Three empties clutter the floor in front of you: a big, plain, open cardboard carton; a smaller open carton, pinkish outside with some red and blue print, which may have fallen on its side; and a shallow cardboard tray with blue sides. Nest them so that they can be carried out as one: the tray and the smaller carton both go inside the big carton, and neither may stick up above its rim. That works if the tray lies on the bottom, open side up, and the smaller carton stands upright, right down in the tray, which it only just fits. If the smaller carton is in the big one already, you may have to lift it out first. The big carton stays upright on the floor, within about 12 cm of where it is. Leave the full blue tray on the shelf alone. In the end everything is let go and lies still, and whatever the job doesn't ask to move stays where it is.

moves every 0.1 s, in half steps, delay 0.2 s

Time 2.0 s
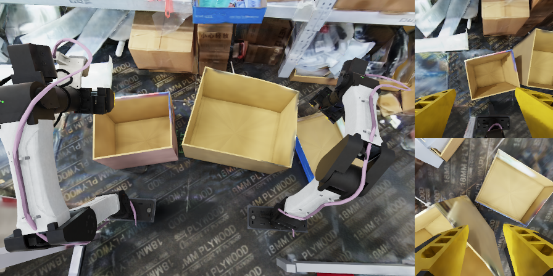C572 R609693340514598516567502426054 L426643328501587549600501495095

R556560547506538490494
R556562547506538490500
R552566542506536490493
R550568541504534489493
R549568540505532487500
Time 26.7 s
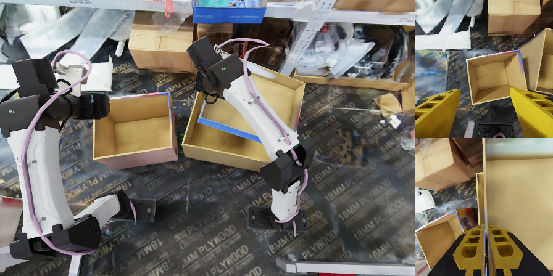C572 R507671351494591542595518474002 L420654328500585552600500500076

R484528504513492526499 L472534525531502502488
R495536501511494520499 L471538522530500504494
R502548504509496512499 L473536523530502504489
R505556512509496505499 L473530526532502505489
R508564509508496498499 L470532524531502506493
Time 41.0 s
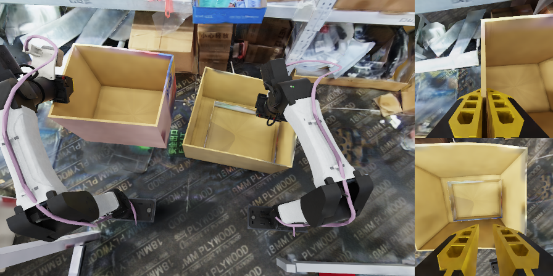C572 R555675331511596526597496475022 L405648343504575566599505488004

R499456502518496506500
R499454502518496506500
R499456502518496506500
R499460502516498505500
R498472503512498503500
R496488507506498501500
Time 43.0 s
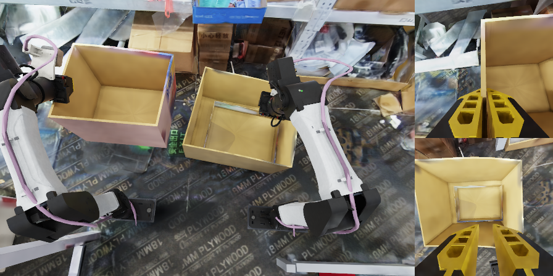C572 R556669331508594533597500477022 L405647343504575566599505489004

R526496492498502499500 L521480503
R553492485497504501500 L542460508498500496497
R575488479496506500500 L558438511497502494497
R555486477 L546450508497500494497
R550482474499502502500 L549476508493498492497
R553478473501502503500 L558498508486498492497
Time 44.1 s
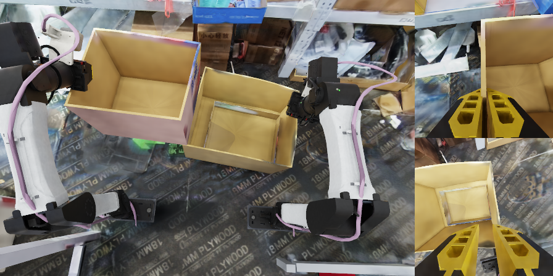C572 R577668328511595529594499467022 L425634344511575565599500483004

R554474476 L560494516498498496497
R548474477504502500500 L555496516499494497497
R551474476505502499500 L557500517499494497497
R562474476505504499500 L572498519
R553480477 L562496520502496497497
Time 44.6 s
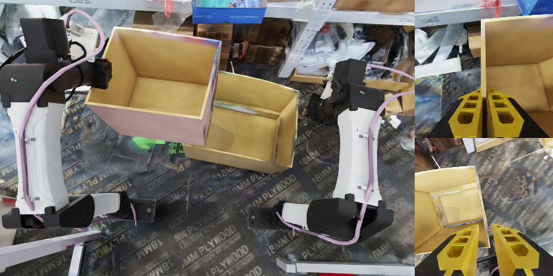C572 R589665325513595529593499462022 L439633344514576564598498482004

R549478480505502499500 L560494524502494497497
R551480481505502499500 L562496525505492496497
R561480478505502499500 L574494527506492497497
R551484481 L565496524506494497497
R548488484503502499500 L565496528507492495497
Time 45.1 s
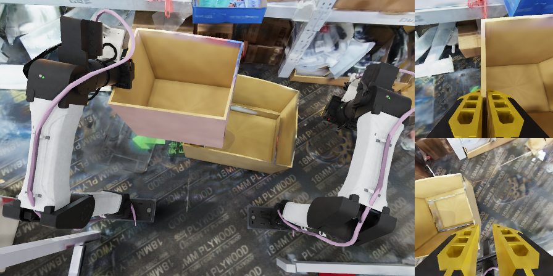C572 R603662322516594531590499457022 L454634344517577562598496479004

R550492485502502501500 L568494530510492494497
R561494482502504501500 L579492532513492494497
R551496484 L570490531514494492497
R524498491 L570492531514492492497
L573494533515490490497
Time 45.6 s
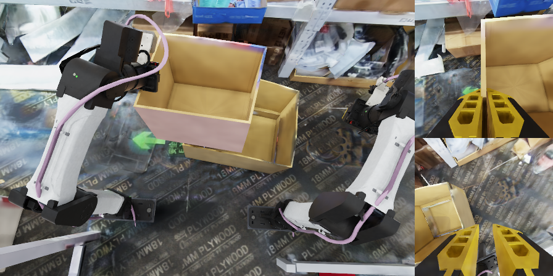C572 R616659318520593532587498451022 L470636343519578560597493478004

R490502501501494503500 L584502535517490491497
R491502499 L576502533514492492497
R491502499 L573512533514492492497
R493502500 L572524535515492495497
R494502499 L579532535516492496497
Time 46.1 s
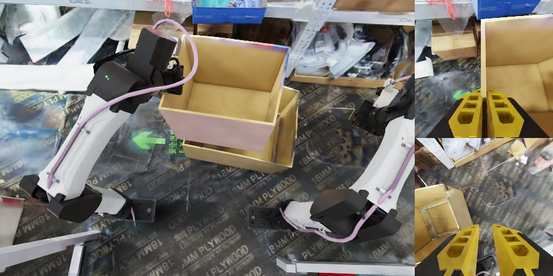C572 R619659317520593532587498451022 L485638343524576561597489476004

R496502500 L568526535514494496497
R497502498 L563536532515494497497
L558544531517494498497
L559556530518494501497
L553540528516496500497
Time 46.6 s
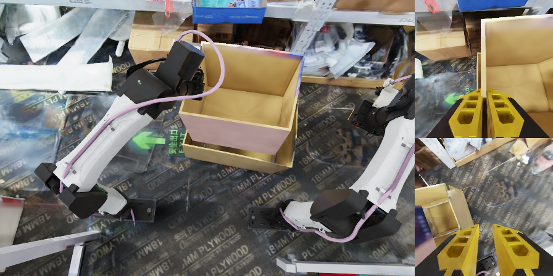C572 R618659317519593533588499452022 L496646343524575562596490476004

L552544530518496501497
L546550532521494500497
L547564530521494503497
L541554529520496502497
L540554530520496502497
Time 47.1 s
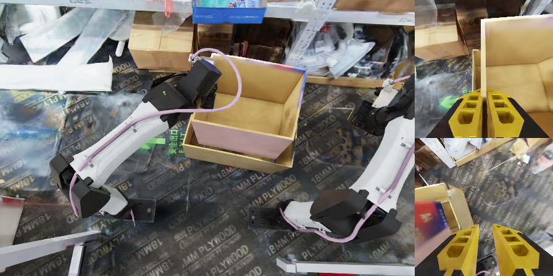C572 R618659317519593532588499452022 L503659343522575563596494474004

L537554531522496499497
L537558531523496500497
L535550527523496500497
L528542528521496500497
L523532527520494498497
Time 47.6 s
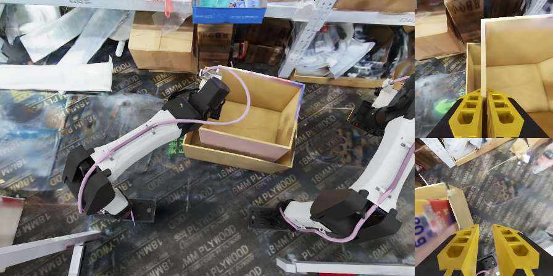C572 R618659317519593532588499452022 L508674343520574564596498472004

L519526527520494498497
L517524526520494498497
L515522522517496498497
L513518521516496500497
L513514521514496499497
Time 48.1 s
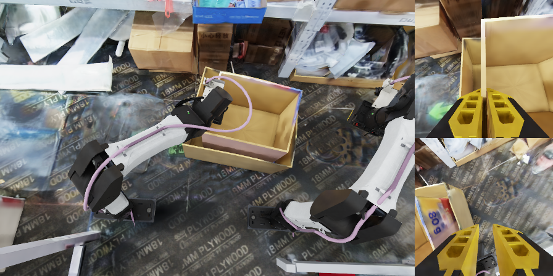C572 R618659317519593532588499452022 L510683343519573566596500472004

L513512521514496499497
L512514519514496499497
L511516518513496501497
L509514517513496501497
L509506517513496501497
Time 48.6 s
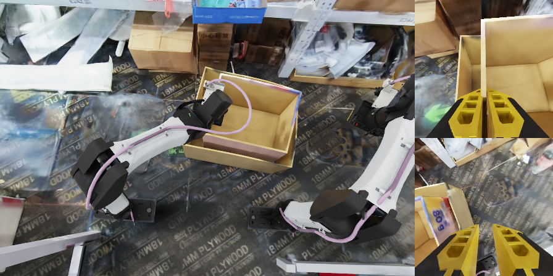C572 R618659317519593532588499452022 L511687344520572567596499473004

L508500518513496501497
L508498518513496501497
L508498518513496501497
L508498518513496501497
L507498516512496503497
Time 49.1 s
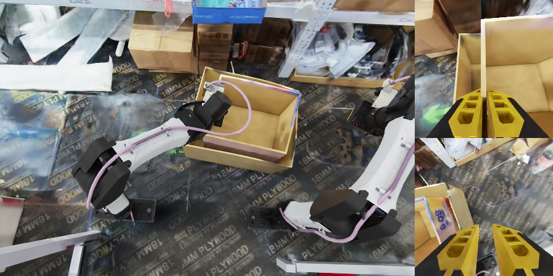C572 R618659317519593532588499452022 L511688344520571567596499473004

L503498511509498501497
L500496507506498501497
L500496504
L502496501
hold
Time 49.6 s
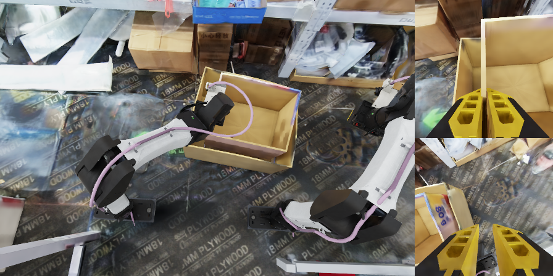C572 R618659317519593532588499452022 L512688346518568571597502474004

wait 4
L504496500499500497497
L508494498499500495497
L508502498
L507510500
L505516499
L503522495
L500524488
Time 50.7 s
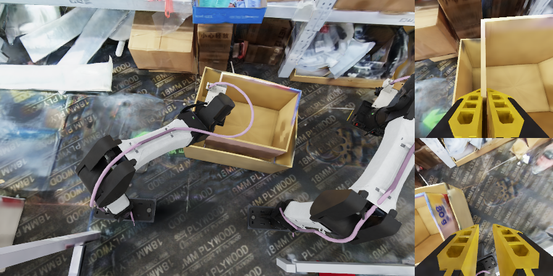C572 R618659317519593532588499452022 L512689346518567572597502474004

L498526483
L499524481
L498518480
L496514484
L496510484501498494497
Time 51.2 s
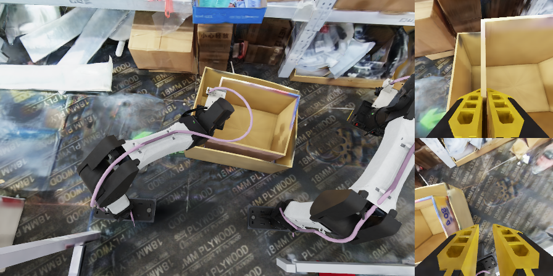C572 R618659317519593532588499452022 L512693344518568571596502473004

L495508485
L496508486
L497506489
L497504489
L495508488
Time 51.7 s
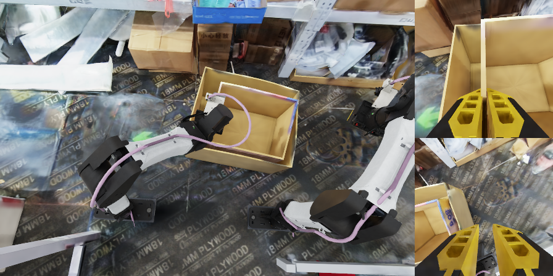C572 R618659317519593532588499452022 L512697341519568571596502473004

L495512488
L498518496494498499497
L499524506491498499497
L501532514486498501497
L506534517484500500497
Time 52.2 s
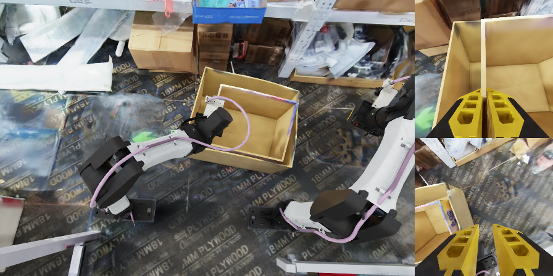C572 R618659317519593532588499452022 L512699340519568571596501473004

L503524518485500498497
L503516515488500497497
L505512512490500497497
L507512511490500497497
L504514509489500498497
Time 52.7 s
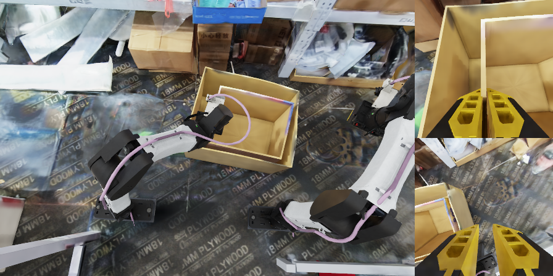C572 R618659317519593532588499452022 L512705343517572567596502474004

L502514508491500499497
L499514506492500498497
L498512503494500499497
L499510502
L499508502
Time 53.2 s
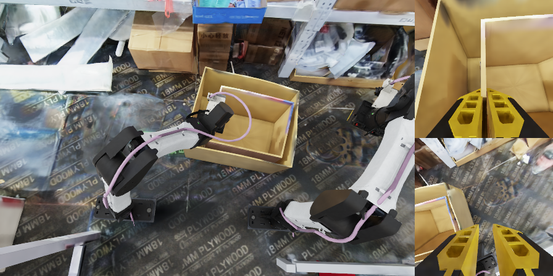C572 R618659317519593532588499452022 L513707344518574565596500473004

L499508502
L499508502
L499508502
L497506501
L498506499
L498506499
L499506497
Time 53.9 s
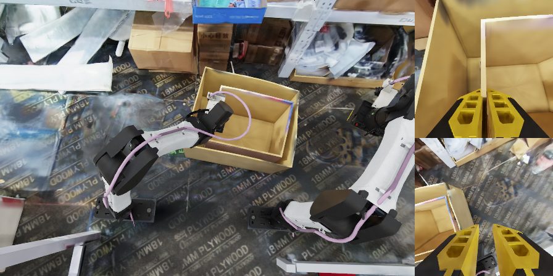C572 R618659317519593532588499452022 L513708345518575564596500473004

L499504497
L498504496
L498504496
L498504496
L497504498
L497504498
L498504496500498500519
L497504498500498500519
L495504497499500502515
L491508492498502508500
L491510492497504510500
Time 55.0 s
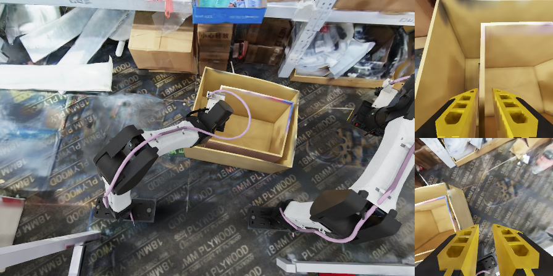C572 R618659317519593532588499452022 L514707346520574565597496475022

L490510494497504510500
L487474490496502511500
L485436489496502511500
L487394486499502506517
L489362482503502502517
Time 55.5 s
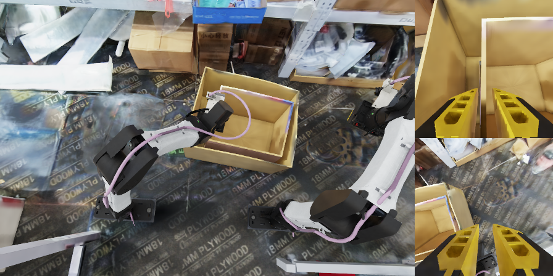C572 R618659317519593532588499452022 L513708345518576563597498475022

L486356464505502499526
L482368448504502500518
L482420452500500504510
L482458471
L483486490499496506500
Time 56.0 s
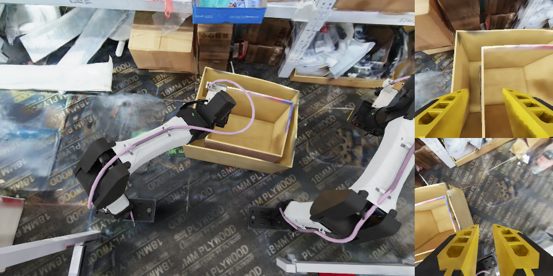C572 R618659317519593532588499452022 L513685340520575563596497473055

L485494494501496505500
L489488498
L490486501
L493486500
L496486500
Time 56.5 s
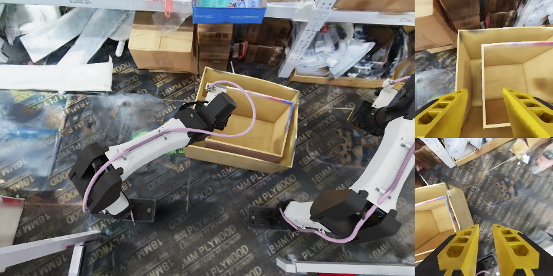C572 R618659317519593532588499452022 L511683338518576562596499473056

L498486499
L500490500
L503496499
hold
hold
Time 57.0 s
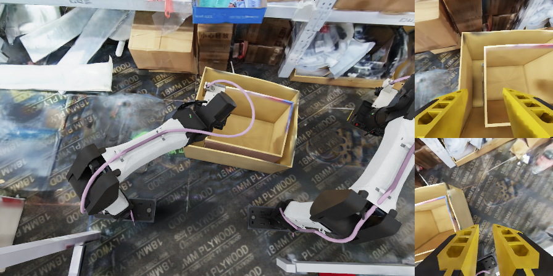C572 R618659317519593532588499452022 L510681338517575564597500474056

hold
hold
hold
hold
hold
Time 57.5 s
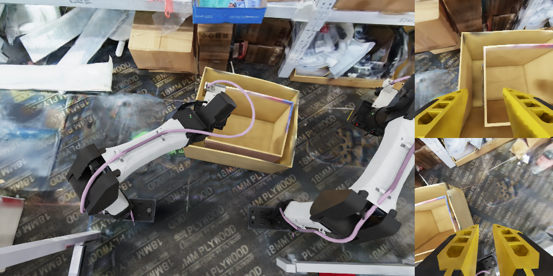C572 R618659317519593532588499452022 L510681338517575564597500474056

hold
hold
hold
hold
hold
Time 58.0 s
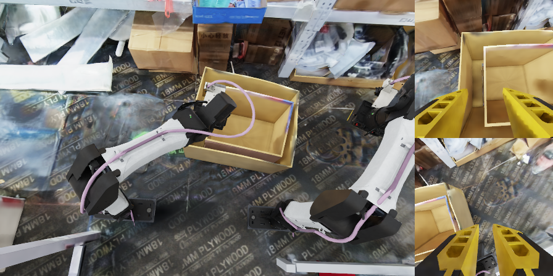C572 R618659317519593532588499452022 L510681338517575564597500474056

hold
hold
hold
hold
hold
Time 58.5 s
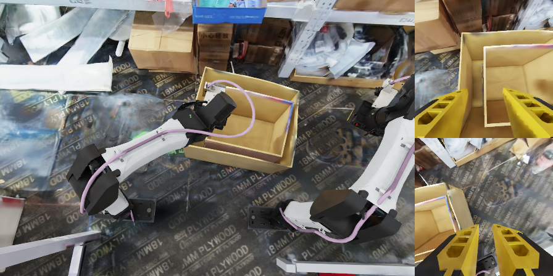C572 R618659317519593532588499452022 L510681338517575564597500474056

done
